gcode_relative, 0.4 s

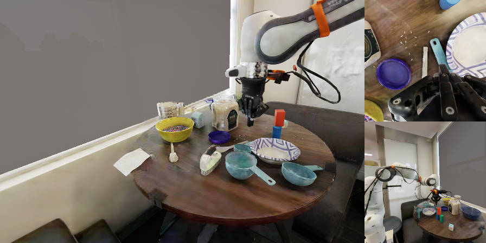R 568 16 101, 1 -1 -100, -93 36 -2, 0. Camera 302 599 374, 68 -63 -38, -70 -70 -9

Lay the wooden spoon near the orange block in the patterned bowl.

G91 G1 X24.1 Y28.9 Z-3.6 A0.1 B0.3 C-1.3 S52.2
